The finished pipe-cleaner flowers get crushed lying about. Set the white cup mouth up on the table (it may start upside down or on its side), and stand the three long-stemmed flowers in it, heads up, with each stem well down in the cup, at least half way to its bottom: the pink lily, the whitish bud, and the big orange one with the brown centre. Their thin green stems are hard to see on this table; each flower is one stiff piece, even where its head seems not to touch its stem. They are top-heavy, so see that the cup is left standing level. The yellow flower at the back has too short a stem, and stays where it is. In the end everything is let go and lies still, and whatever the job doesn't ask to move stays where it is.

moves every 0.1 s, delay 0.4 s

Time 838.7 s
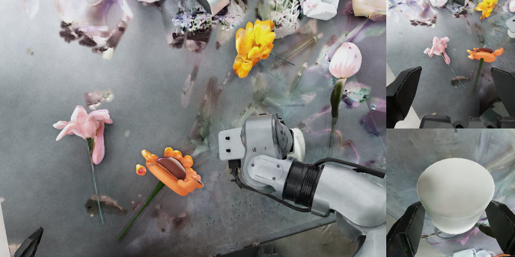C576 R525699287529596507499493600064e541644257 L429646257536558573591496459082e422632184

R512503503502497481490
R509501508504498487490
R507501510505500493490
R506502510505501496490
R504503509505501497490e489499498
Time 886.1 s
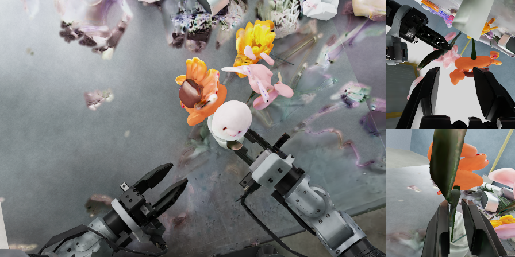C576 R500679293428496569567475569033e558669224 L481681275574512566437546562038e419645236

hold
R509501493
R518501485
R514499488
R512495489
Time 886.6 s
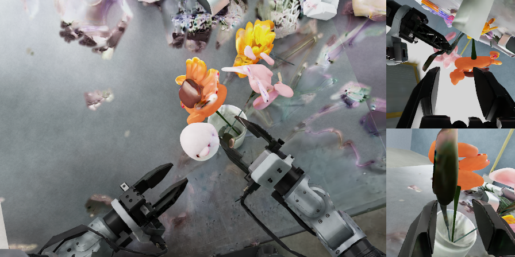C576 R500680293428496569567475569039e558668223 L481681275574512566437546562038e419645236

R513496489501499502500
R515498487
R509496493
R507497495
R508498495
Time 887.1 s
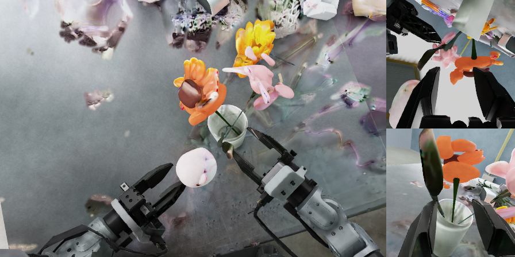C576 R506681288428497569567474570039e562667219 L481681275574512566437546562038e419645236

R509499494
R508499495
R507498495
R507499495
R507499495
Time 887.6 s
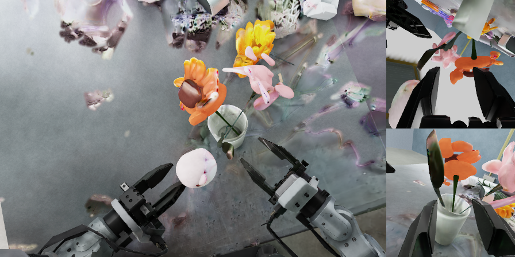C576 R510681284427497568567475570039e564665215 L481681276574512566437546562038e419645236

R505499497
R503499499
R502499500
R502500500
R502500500
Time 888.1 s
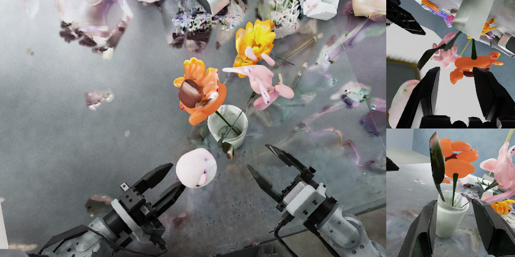C576 R512681281427496568567475570039e566664213 L481681276574512566437546562038e419645236

hold
hold
hold
hold
hold
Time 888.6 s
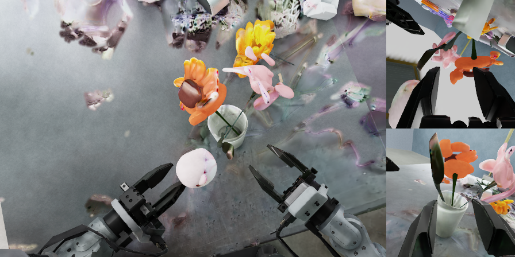C576 R513680281427496568567475570039e566664213 L481681276574512566437546562038e419645236

hold
hold
hold
hold
hold
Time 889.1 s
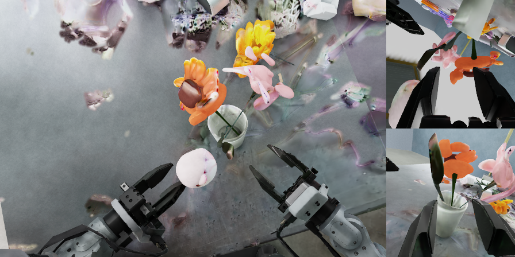C576 R513680281427496568567475570039e566664213 L481681276574512566437546562038e419645236

hold
hold
hold
hold
hold
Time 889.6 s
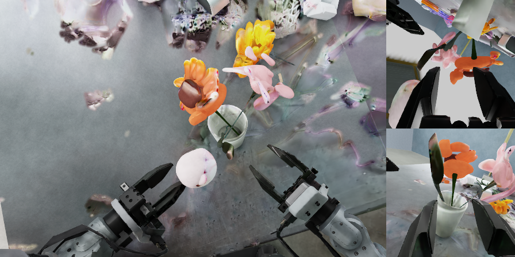C576 R513680281427496568567475570039e566664213 L481681276574512566437546562038e419645236

done
